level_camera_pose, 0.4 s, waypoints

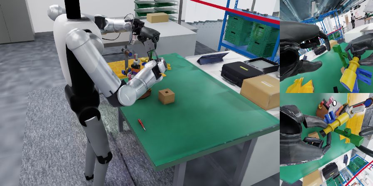R 67 516 1216, -49 52 70, 81 -3 59, 14, tips 62 135 58, 40 128 140, 26 100 68, 2 107 72, -20 113 68. L 74 457 1303, 31 91 -27, -57 40 72, 40, tips 54 -121 96, 5 -136 149, -8 -97 68, -29 -99 69, -49 -97 67. Camera 768, 0 51 86, 100 0 0
R517629554451552570581497559014t500500500i500500500m500500500r500500500l500500500 L518614576531591473443540572040t500500500i500500500m500500500r500500500l500500500

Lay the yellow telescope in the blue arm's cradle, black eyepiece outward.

R516630554451553570581497559000 L518614576531591473443540572045t500500499i500501500
